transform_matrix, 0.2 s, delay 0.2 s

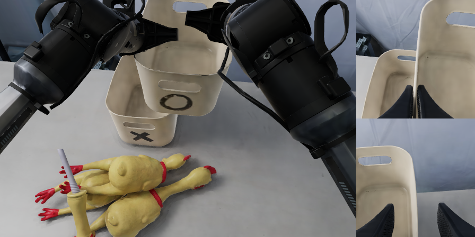R 485 -66 386, 86 1 -51, -3 -100 -7, 47. L 514 115 324, 78 -1 -62, 5 -100 7, 3. Camera 71 -16 651, 61 8 -79, 12 -99 0
right matrix: 0.514 -0.032 0.857 0.485 -0.076 -0.997 0.008 -0.066 0.855 -0.069 -0.515 0.386; gripper: 0.047
left matrix: 0.619 0.050 0.784 0.514 0.087 -0.996 -0.006 0.115 0.781 0.072 -0.621 0.324; gripper: 0.003

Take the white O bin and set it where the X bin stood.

right matrix: 0.516 -0.033 0.856 0.488 -0.075 -0.997 0.007 -0.065 0.853 -0.068 -0.517 0.378; gripper: 0.048
left matrix: 0.619 0.048 0.784 0.514 0.086 -0.996 -0.007 0.114 0.781 0.072 -0.621 0.324; gripper: 0.000
